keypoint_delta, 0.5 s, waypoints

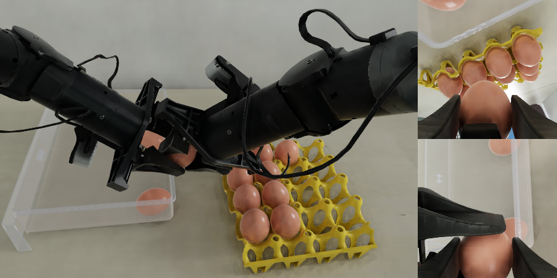R -39 324 339, -66 68 32, 74 67 7, 42. L -43 326 342, 73 68 7, 18 -29 94, 41. Camera 457, 0 66 75, 100 -1 0

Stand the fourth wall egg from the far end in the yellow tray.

R500500500504503501495496500 L500500500502495513497504487
